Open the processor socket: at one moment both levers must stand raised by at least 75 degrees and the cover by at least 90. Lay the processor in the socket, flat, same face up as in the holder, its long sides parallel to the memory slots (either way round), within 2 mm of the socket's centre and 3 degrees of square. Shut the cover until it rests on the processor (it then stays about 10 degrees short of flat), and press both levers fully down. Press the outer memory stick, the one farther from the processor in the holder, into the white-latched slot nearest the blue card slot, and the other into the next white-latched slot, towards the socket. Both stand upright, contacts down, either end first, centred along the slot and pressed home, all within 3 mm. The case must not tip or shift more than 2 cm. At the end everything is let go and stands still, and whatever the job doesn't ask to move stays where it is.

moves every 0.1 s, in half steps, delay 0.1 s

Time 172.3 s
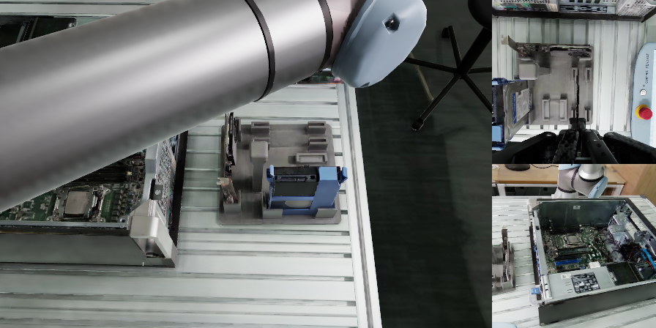C563 R519622352500600500500500600001

R329480512500502500499
R251478504
R208484479
R194500450
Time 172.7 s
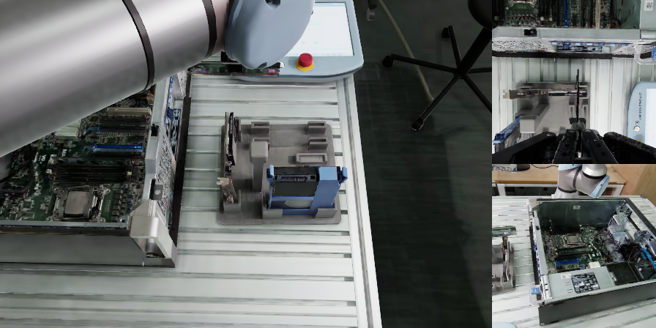C563 R480618352500600500501500600001

R211514422500502500499
R248528409
R308532412
R380526437
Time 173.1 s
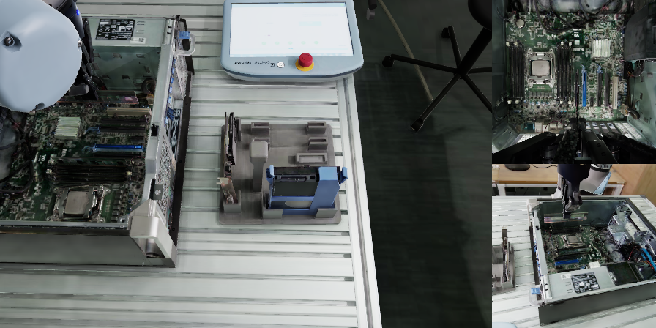C563 R433622337500600500502500600001

R447514470
R488504493
hold
hold
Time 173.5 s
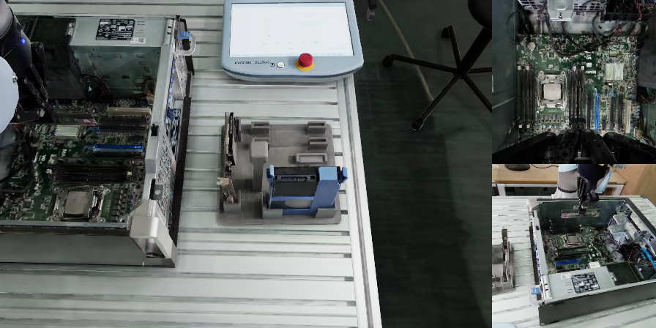C563 R427624334500600500502500600001

hold
R503520503
R507564510
R508622514
R505664509
R499674496
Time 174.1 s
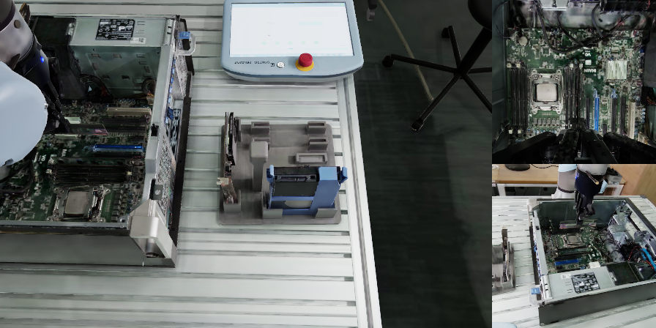C563 R428641336500600500502500600001

R494650485
R491602484
R495546489
R499514496
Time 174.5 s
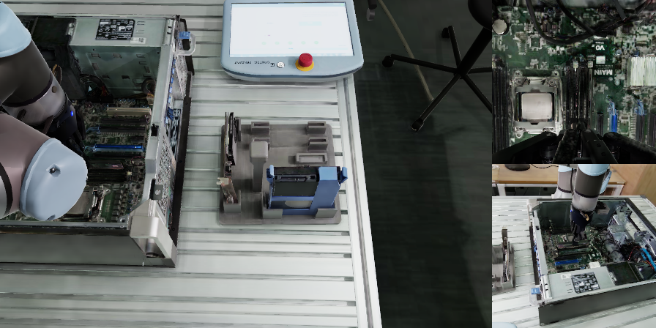C563 R427662334500600500502500600001

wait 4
R499504498
R499506498
R500508500
R500506500
